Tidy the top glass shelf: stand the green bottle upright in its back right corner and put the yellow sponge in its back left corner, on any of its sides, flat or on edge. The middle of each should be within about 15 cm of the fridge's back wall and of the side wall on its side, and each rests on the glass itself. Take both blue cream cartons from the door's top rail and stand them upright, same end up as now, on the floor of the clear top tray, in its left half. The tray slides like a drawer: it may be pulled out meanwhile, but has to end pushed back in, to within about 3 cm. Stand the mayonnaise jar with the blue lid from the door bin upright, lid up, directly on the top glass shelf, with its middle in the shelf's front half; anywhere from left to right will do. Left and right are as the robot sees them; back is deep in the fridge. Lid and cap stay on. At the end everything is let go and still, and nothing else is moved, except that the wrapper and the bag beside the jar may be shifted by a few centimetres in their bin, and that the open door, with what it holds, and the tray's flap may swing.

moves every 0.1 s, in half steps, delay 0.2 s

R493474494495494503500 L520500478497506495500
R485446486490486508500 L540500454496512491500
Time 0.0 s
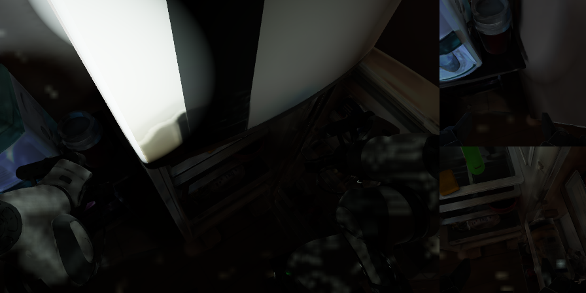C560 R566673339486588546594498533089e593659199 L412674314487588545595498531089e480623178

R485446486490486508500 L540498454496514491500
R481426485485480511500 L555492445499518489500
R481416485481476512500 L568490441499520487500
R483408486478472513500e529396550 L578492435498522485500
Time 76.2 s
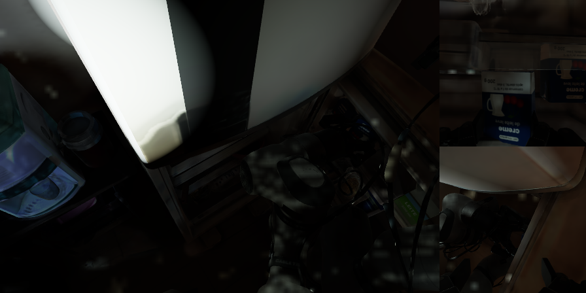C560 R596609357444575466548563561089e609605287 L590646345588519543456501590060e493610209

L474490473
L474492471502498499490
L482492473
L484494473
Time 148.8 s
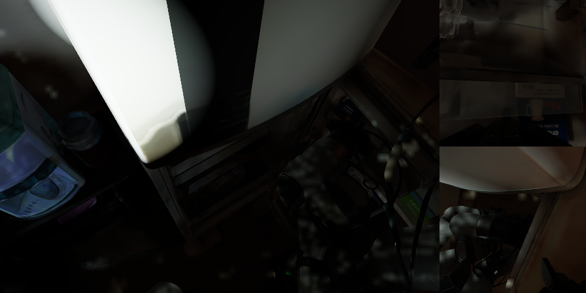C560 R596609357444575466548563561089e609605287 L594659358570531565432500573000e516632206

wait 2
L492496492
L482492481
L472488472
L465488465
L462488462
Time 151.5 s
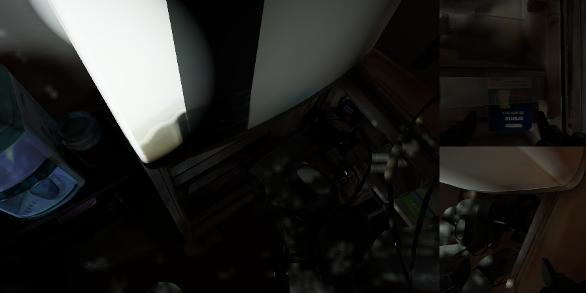C560 R596609357444575466548563561089e609605287 L584657363574519564435499576080e516633206

L514502520
L512502517
L512504517
L510504517
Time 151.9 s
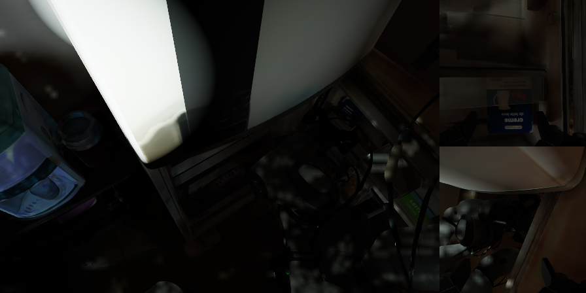C560 R596609357444575466548563561089e609605287 L584657363575518564435499576080e517633207

L505502514
L502500507
hold
L500500500500500500500
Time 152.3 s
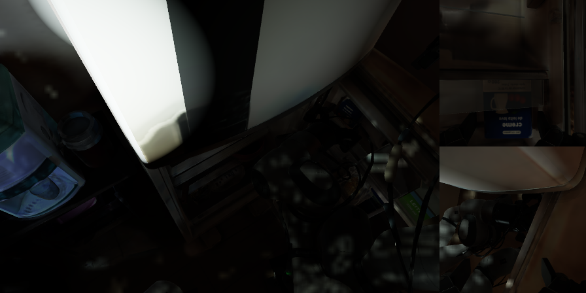C560 R596609357444575466548563561089e609605287 L586658365574518564435499576080e519634209

L500500500
hold
hold
hold
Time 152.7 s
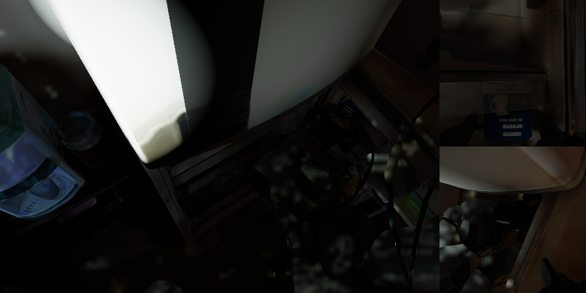C560 R596609357444575466548563561089e609605287 L586658366574518564435498576080e519635209

hold
L502498500
L506498501499500498500
L512498503
L513498505
L515500506
L515498508
L515498508
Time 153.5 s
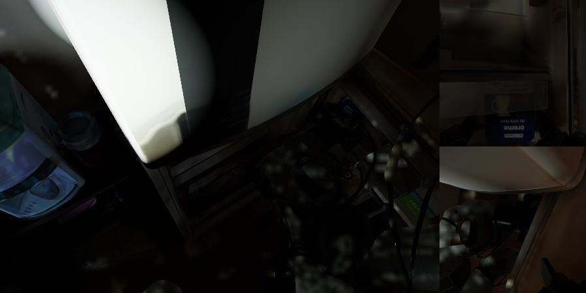C560 R596609357444575466548563561089e609605287 L588658366575518564435499576080e519635210

L515498508
L515498508
L515496506
L511496505
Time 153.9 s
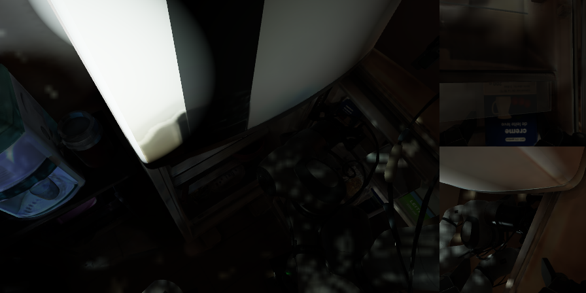C560 R596609357444575466548563561089e609605287 L590658367575517564435499576080e520635211

L507496504
L504498501
L504498501
hold
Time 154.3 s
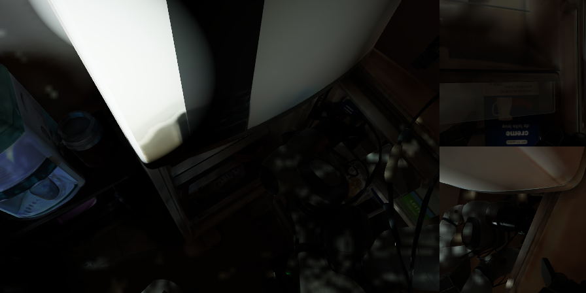C560 R596609357444575466548563561089e609605287 L591658368575517564435499576080e520636212

hold
hold
hold
hold
hold
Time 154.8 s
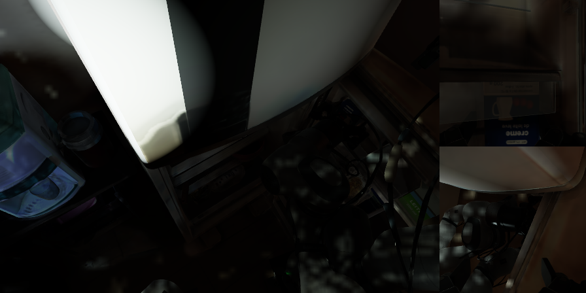C560 R596609357444575466548563561089e609605287 L591658368575517564435500576080e521636212

hold
hold
L498498501500500500460
L495498503500500500460
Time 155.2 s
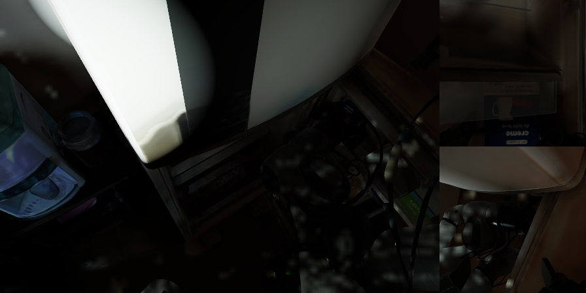C560 R596609357444575466548563561089e609605287 L591658368575517564435500576080e521636212

L498500501500500500460
L500500498500502500460
L501496494500502500460
L500490492500504500460
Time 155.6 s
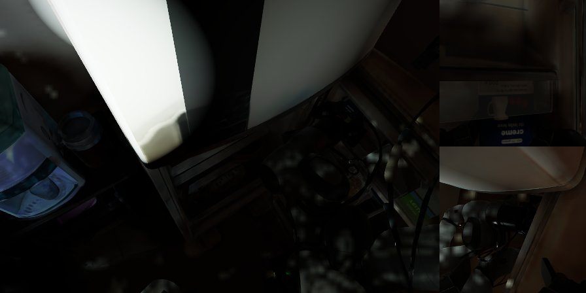C560 R596609357444575466548563561089e609605287 L591658369574517565434500575066e521636213

L500488484500508500460
L500486475500510500490
L500484465500516500490
L499482454500518500490
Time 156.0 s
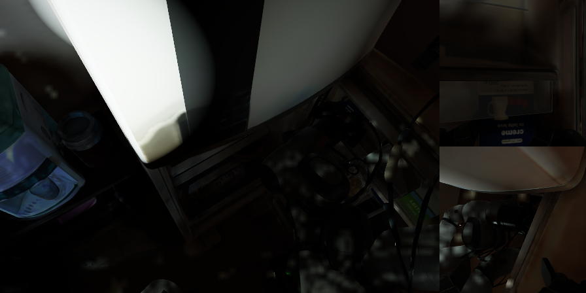C560 R596609357444575466548563561089e609605287 L591658369574517565434500575066e521636213

L496478448499520498490
L495474445499520498490
L491466452499516498490
L488460464499512498490
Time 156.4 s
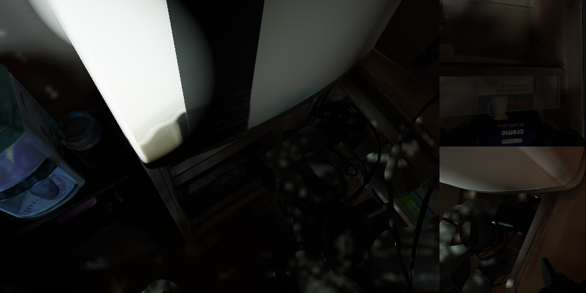C560 R596609357444575466548563561089e609605287 L592656366577518561439499579066e520635212

L486456474497510497490e461450492
L487454478497508497490e462448497
L488458481495508495490
L492460482495508495490
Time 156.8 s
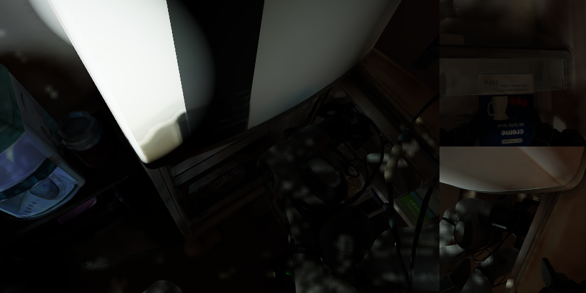C560 R596609357444575466548563561089e609605287 L592652363579518559441497581066e519634210

L494470482495508495490
L496478484497506497490
L496484484497506497490
L496488484497506497490
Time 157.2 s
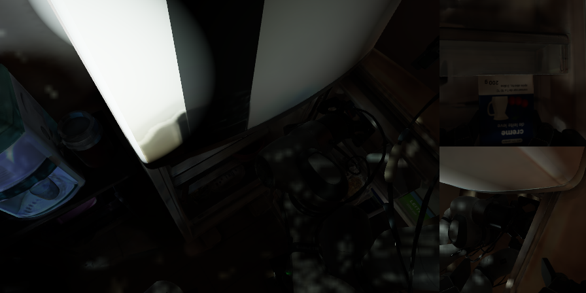C560 R596609357444575466548563561089e609605287 L591648362580518558442498581066e517632210

L496488484497506495490
L495486486497506495490
L493488486497506495490
L493490488497504497490
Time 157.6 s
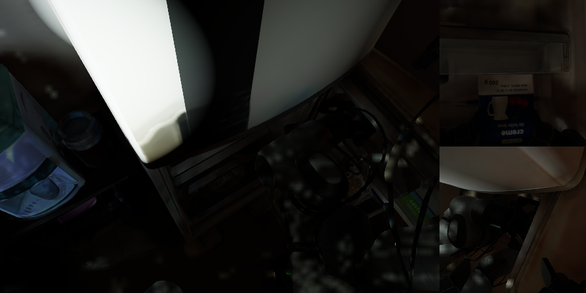C560 R596609357444575466548563561089e609605287 L591648362580518558442498581066e517631210

L494492490
L495494495
L499492498
L500494500
